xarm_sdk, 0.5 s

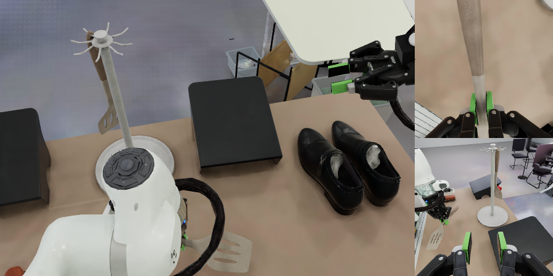R 472 -262 374, 26 92 -31, 96 -27 0, 42. L 345 68 110, 12 -17 -98, 88 -44 19, 15. Camera -10 93 857, 63 -14 -76, -22 -97 0
right.set_servo_cartesian([472.3, -261.9, 374.1, -179.3, -72.1, 73.6])
right.set_gripper_position(405)
left.set_servo_cartesian([344.9, 68.4, 110.3, 169.2, 5.6, 62.6])
left.set_gripper_position(147)

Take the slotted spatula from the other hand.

right.set_servo_cartesian([472.6, -261.8, 373.9, -179.2, -72.0, 73.6])
right.set_gripper_position(402)
left.set_servo_cartesian([348.8, 62.7, 153.4, 158.0, 3.3, 43.4])
left.set_gripper_position(4)
